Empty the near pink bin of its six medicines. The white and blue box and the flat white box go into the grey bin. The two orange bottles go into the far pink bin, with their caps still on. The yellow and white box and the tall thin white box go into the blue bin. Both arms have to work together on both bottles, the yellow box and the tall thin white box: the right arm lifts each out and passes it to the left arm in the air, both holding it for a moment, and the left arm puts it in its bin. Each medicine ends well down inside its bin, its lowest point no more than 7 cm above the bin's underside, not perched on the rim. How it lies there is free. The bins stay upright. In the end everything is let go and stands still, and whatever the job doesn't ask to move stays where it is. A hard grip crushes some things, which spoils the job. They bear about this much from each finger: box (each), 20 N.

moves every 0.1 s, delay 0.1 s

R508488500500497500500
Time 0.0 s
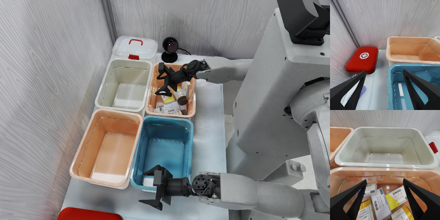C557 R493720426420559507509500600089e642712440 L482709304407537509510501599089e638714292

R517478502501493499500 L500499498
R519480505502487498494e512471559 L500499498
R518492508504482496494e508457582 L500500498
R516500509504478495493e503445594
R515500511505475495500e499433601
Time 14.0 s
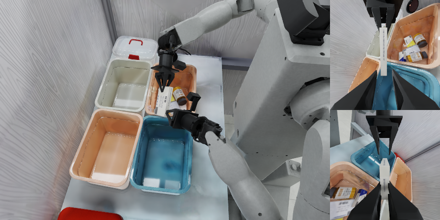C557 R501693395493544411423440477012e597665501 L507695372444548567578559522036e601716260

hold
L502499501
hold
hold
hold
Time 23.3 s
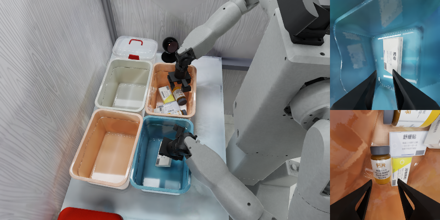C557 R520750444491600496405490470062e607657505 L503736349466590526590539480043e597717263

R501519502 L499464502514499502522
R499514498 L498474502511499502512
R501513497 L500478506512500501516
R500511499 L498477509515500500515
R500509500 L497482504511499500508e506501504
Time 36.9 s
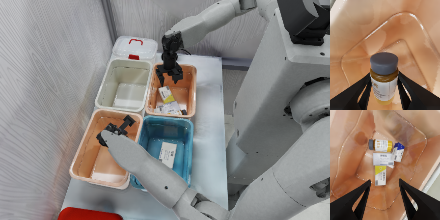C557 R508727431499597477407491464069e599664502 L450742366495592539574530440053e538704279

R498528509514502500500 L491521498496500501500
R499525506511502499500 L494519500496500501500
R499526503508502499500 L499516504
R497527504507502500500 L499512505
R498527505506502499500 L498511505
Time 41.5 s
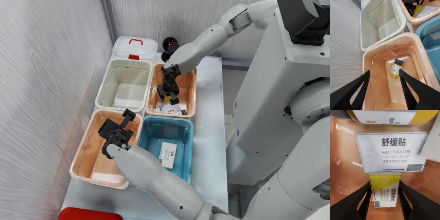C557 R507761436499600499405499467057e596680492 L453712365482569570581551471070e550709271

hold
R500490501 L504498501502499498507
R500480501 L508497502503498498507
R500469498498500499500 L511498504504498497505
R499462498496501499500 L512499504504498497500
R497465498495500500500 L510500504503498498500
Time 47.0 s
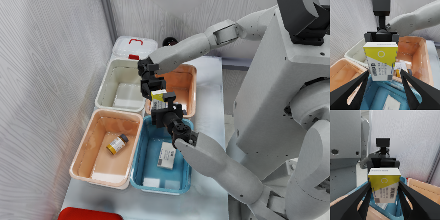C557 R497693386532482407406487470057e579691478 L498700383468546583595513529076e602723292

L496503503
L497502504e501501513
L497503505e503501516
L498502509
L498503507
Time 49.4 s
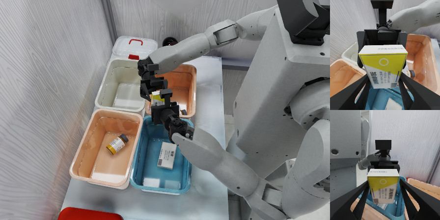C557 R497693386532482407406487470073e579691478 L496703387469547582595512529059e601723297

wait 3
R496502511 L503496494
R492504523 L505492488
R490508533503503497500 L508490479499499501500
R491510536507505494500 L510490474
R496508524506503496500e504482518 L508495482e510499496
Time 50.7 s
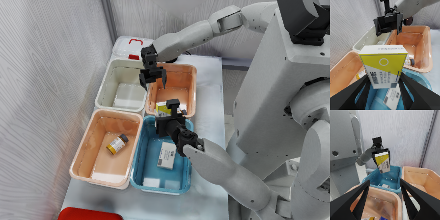C557 R493697402516494401401504484073e586679491 L500700368462553576593522530059e608722285

R515509501512508489496 L504510470488498506500e512495477
R513509504513509489500 L504513470487497506500e514494479
R513510503513509489500 L504513474488497505500
R513509502513509489500 L505512476488498504500
R514509502513509489500 L502514475487497504500
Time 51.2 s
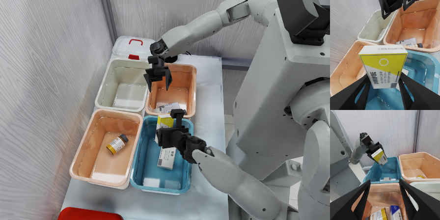C557 R497700402497516401404526507070e595667499 L501707353452565559588539527058e612719275

R514508502513509489500 L502514477487497504500e510495486
R513507502512510489500 L502515479487497503500e510496492
R513507502512510489500 L503516482488497502500
R513508502512509489500 L502516483488497501500
R512507502512509490500 L500517481487497501500
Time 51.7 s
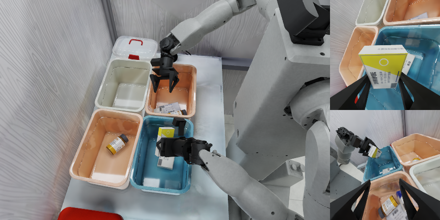C557 R501703403485537408413538530070e601658505 L501714344446573543584549523058e615717269

R511506501512510490495 L498519482487497500500e502500501
R512505501512510490495 L498522484487497498500e502503509
R512506501512510490500 L497523489489497496500
R511506501512510490500 L496524489489498495500
R511506500512509490500 L492523487488499494500e488506511
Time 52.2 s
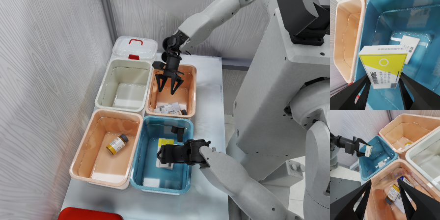C557 R504706404475559423429543556066e604651508 L502725338449583524586549514058e613717268

R511506500511509490500 L490522488489499492500e488508519
R511507500511509489500 L491521494493500491500
R511508501512509489500 L493520497494502490500
R512509501512509490500 L491519491494502489500e478504506
R513509498510508490500 L489517489494502489500e477504508
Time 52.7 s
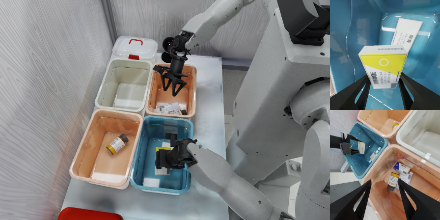C557 R509712407476581446453538579066e603652507 L498738331468594510595532505058e603719271

R514511499510508490500 L489515492496502489500
R514513499511508490500e488508496 L490514494497503489500
R514516497511507490500e483510495 L490514493498503490500
R513517499513507489500 L490514492498503490500
R508521498514503489500 L493519495499502493500e481496489
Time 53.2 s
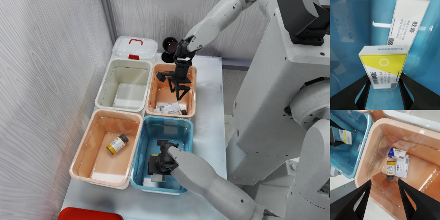C557 R516720410486594470472525593066e597658505 L495746329487599507599513499058e593719271

R509529496512500488500 L493523496500501496500e487496487
R506535495508498490500e474514490 L496520495
R502531498504497493500e479504494 L499516497
R498526504504497495500e482500497 L499510501
R493520507505498498500 L500508502e498497492
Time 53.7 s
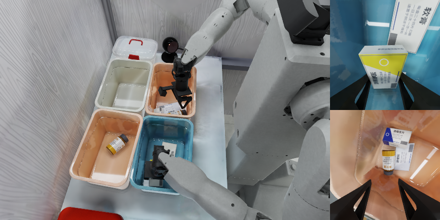C557 R520736410502598482473518595066e589664501 L493754328489599507599511498058e590718268

R496515499 L500508501e496496489
R501514494e490499498 L500506497
R503513494e489494500 L496503496
R497509498 L497502498
R489503501 L498502499
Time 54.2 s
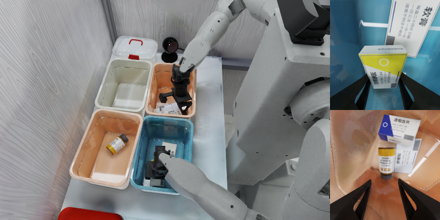C557 R521742409504598483471518594066e586664500 L494757328490599507599510497058e589718267

R497506499 L498503500e496497492
R501509496e488492501 L498503500e495497491
R502510496e486489502 L497502497
R497505499e485487502 L498501498
R489497502
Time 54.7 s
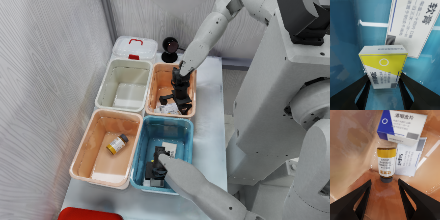C557 R522746408505598483472518594066e583662500 L494758328490599507599510497058e588717265

R491496501
hold
R502502500
R502502500
hold
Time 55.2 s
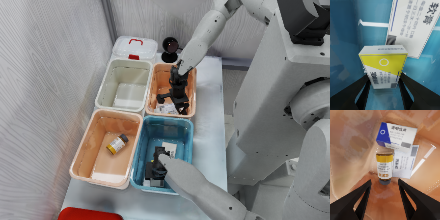C557 R519744408502599483471517594066e581660500 L494758328490599507599510497058e588717265

hold
hold
hold
hold
R499503499504499500500 L500500500500500501517
R498507499508497501500 L500500500500500501517
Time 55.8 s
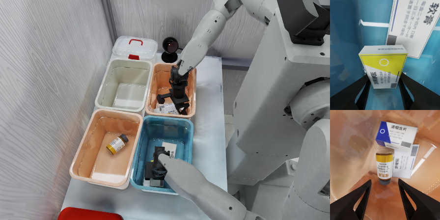C557 R520746410502599488470512595066e578660500 L493758328489599507599511497069e588717264

R500510491510498502500 L502490500500500500510
R499509487510499502500e448478490 L502479499
R495511491507500503500e458483492 L501468499
R490515495505500503500e469491492 L499463498e484492483
R492517498504500502500e480499492 L498468499e484492483
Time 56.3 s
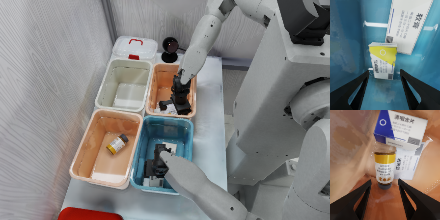C557 R521752407501600498469502595066e571660497 L495748328490599507599510499074e587716263

R491513497 L497474503506500505500
R496512497 L499479511513500508500
R500509499500500500494 L508481515516501507500
R501503498500500500494 L512481515516502505500
R500500498499500500488e504505499 L511475515516502504500e521501501
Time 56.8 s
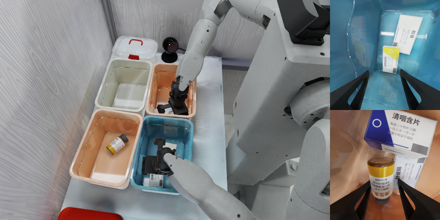C557 R519757407500600500469500595060e567661495 L493735332479594527598521502074e590716261

R500499497499500500488e504505499 L509470515517501504500e517501501
R502500499500500500488 L506469511514500503500
R503501499500500500493 L505473509510500502500
R502500500500500500494 L506479511508501500500
R501500500500500500494 L506483510507501500500e500499499
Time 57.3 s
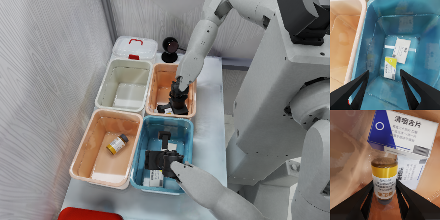C557 R519757406499600499469501595049e568662495 L496720339476584549597524507074e596717263

R501500499500500500504 L504486506505500500500e498498495
L502489502503500500500
L501490502
L501491504503500500500
L501491504503500500500
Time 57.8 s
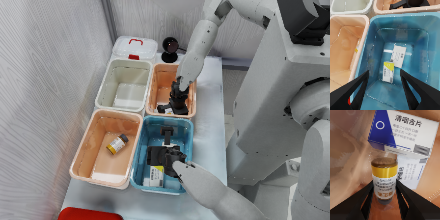C557 R519757406499600499469501595049e568662495 L497715340476582553597523508074e595717262

L502492504e498499496
L502492504502500500500e497498494
L501492501
L500496500
L501498501
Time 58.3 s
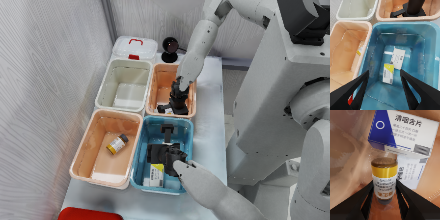C557 R519757406499600499469500595049e568662495 L497712341476580555597522509074e594717262

hold
hold
R500490500 L500498503503501500496
R500480500 L500497506505502500500
R496468501497499502500 L500498508505502500500
R488460503495498504500 L500499508505501500500
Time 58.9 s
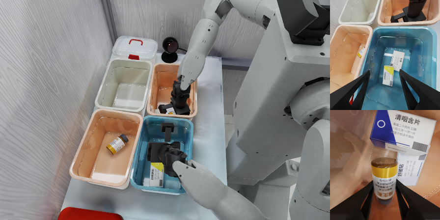C557 R521750405500600497468503595049e570659497 L497710343477577560597522509070e594717264

R488465507496498505500 L501499507504501500500
R488468507493496508500 L501498508505501499500e502501502
R489467505489493511500 L501497511507502499500e501501503
R489469507489493512500 L500496512507502500500
R489474508489494512500 L499495513507502500500
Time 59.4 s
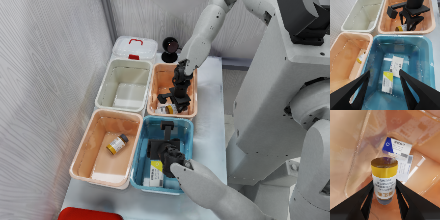C557 R516735406486596478456514589049e579650504 L498708348480570568598520508070e595718268

R489478504489493512500 L499493514508503499500
R490479501489493512500 L499494513508503498500
R489480499488494512500 L499493513508502498500
R489481498488494512500 L499492514508502498500
R488482498488494513500e521494505 L499492515508503498500e495501506
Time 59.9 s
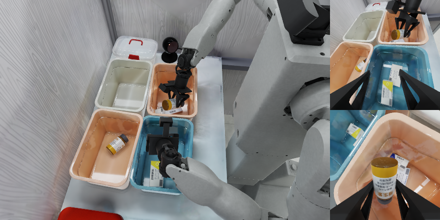C557 R512726404473586456442522579049e589644508 L497705354484562577598516507070e594720273

R488483496488493513500e518496504 L499492515508503498500e493501504
R492486494487493512500 L497492512506502499500
R493488496488493510500 L498492513506502498500
R489486496488493512500 L499490515507503497500
R487484495488494513500 L499490515508503497500
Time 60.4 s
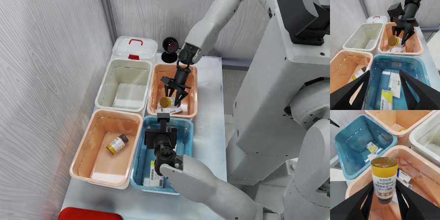C557 R507717399464563432426524562049e595642510 L496700361491551585599510505070e591721278

R488484495488494512500 L499490514507504497500
R490485495488493511500 L500491514507504497500e491500505
R489484495488493512500 L498490514507503497500e489500502
R488484494488493513500 L498491512506503497500
R489484491488493513500 L497491511505503497500
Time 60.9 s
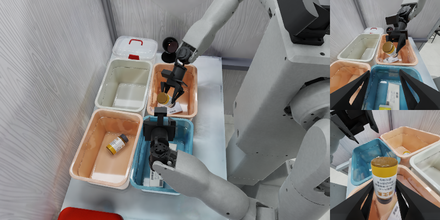C557 R504710396463541417415521548049e595643509 L496696367498542591600505500070e587722282

R489484489487493512500 L498490513506503497500
R489485487487493512500 L499489514506503497500
R488488487488494511500 L500491512506503497500e491500503
R492492490493496507500 L500495508504502498500e493499497
R493494491494496507500e493515494 L498498503501501498500
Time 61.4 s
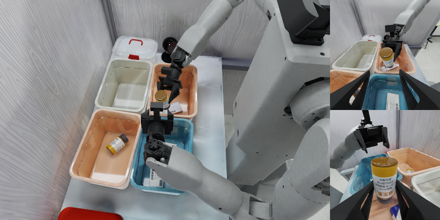C557 R500704391468516407407512534049e590648507 L497691373506533594600499494070e584722286

R493492491493496508500e493515494 L498498503501501498500
R494497492493497506500 L499497504
R497500491494496504500 L500497504502501499500
R496496493495497505500 L500497504503502498500
R494495493495497505500 L500496505503502498500e495499498
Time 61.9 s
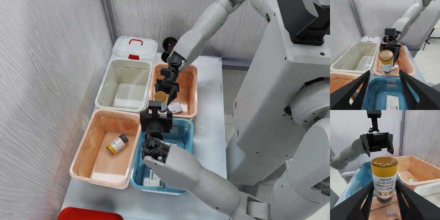C557 R499703387473504404404507528049e587653505 L496690374508530595600497492070e581721286

R494495493494497506500 L500496506e494499496
R494495494496498505500 L499498503501501499500
R496496496498499502500
R497496499
R497496500
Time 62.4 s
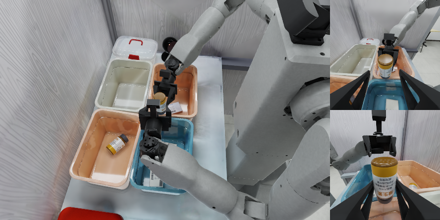C557 R498703386475499403403504525049e585656503 L495689375509528596600496491070e580721286

R497496500
R497496500
R498497500
R499498500
hold
L503506510501500500500
L505512518502499501500
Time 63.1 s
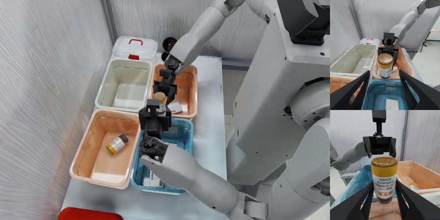C557 R497702386475498403403504525049e585656503 L496690377509527596600496492070e581722287

L505510516
L504507514
L501505514
L499504513
L500502512
